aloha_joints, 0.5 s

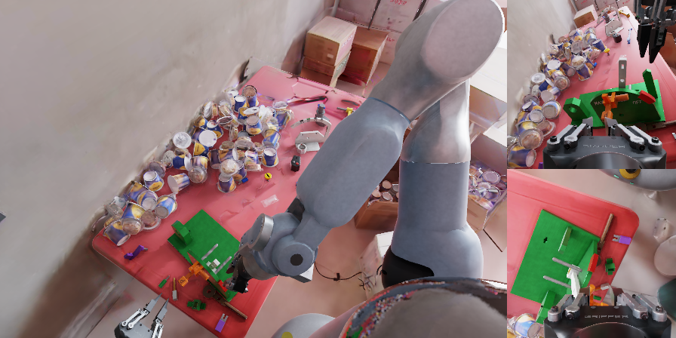R joints 92 57 -108 143 -11 7 -40, 317 -71 201, 38 17 -91, -36 93 2, 29. L joints -55 -20 101 -121 -47 -3 20, 411 49 198, 29 -81 -51, -90 -6 -43, 19. Camera 149 61 906, 34 -50 -80, -82 -57 0
[-0.952, -0.341, 1.765, -2.116, -0.817, -0.057, 0.352, 0.18, 1.600, 1.001, -1.884, 2.493, -0.184, 0.119, -0.690, 0.28]

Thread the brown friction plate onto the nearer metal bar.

[-0.952, -0.341, 1.765, -2.116, -0.817, -0.057, 0.352, 0.19, 1.146, 1.293, -1.834, 2.374, -0.071, -0.355, -0.786, 0.28]
